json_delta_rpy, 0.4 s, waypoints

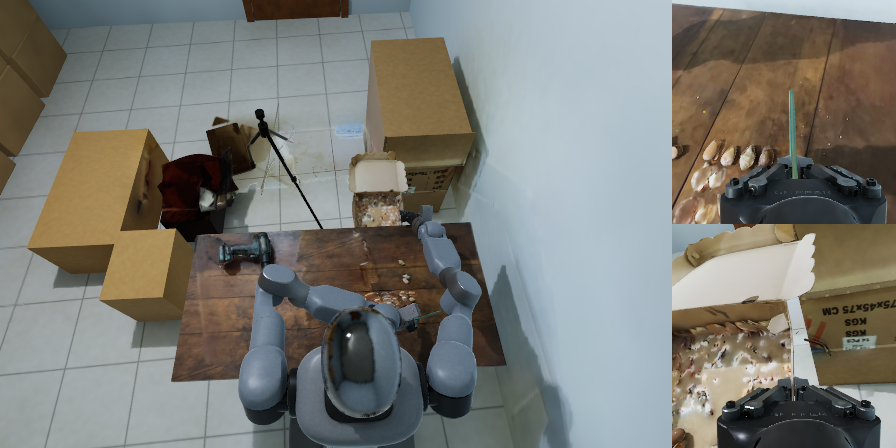R 794 -269 -39, 74 24 -63, 11 -96 -24, 4. L 278 -260 33, 21 -53 -82, -96 -26 -8, 7. Camera -86 31 1419, 49 0 -87, -4 -100 -2

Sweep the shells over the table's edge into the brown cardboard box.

{"right": {"position": {"x": 0.0, "y": 0.1, "z": 0.0}, "rotation": {"roll": 0.1, "pitch": 0.0, "yaw": 0.0}, "grip": 0.00}, "left": {"position": {"x": 36.3, "y": 10.2, "z": -20.3}, "rotation": {"roll": 0.8, "pitch": -0.9, "yaw": 0.6}, "grip": 0.00}}
